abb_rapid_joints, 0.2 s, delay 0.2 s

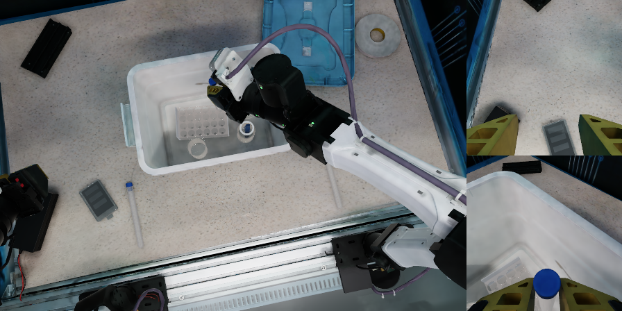R joints 33 99 66 3 -12 -7, 406 -1 185, 59 64 -49, 73 -68 -1, 14. L joints 17 61 59 -47 7 6, 290 373 231, 66 9 -75, 14 -99 1, 42. Camera 172 13 761, 15 -3 -99, -20 -98 0
T_ROB_R: MoveAbsJ [33.2,99.4,66.3,2.8,-11.9,-6.8], vmax, fine, tool0;
T_ROB_R: g_MoveTo 13.9;
T_ROB_L: MoveAbsJ [16.7,60.8,59.1,-46.8,6.6,6.3], vmax, fine, tool0;
T_ROB_L: g_MoveTo 41.9;

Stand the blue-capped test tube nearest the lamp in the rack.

T_ROB_R: MoveAbsJ [33.8,98.9,65.1,6.6,-12.5,-6.7], vmax, fine, tool0;
T_ROB_R: g_MoveTo 7.4;
T_ROB_L: g_MoveTo 42.1;
